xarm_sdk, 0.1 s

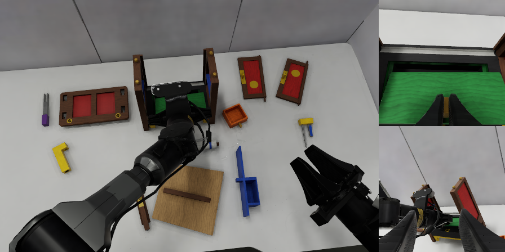R 262 -202 302, 84 55 1, 51 -76 -40, 40. L 473 -3 107, 69 -4 -72, 2 -100 7, 4. Camera 156 6 760, 37 -4 -93, -9 -100 1
right.set_servo_cartesian([261.5, -202.0, 302.2, -88.2, -66.3, -58.4])
right.set_gripper_position(340)
left.set_servo_cartesian([472.7, -2.9, 107.3, 174.3, -43.5, 5.1])
left.set_gripper_position(38)

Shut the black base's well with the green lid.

right.set_servo_cartesian([261.5, -201.9, 302.1, -88.2, -66.2, -58.3])
right.set_gripper_position(342)
left.set_servo_cartesian([475.0, 0.3, 107.6, 175.5, -43.9, 4.6])
left.set_gripper_position(0)
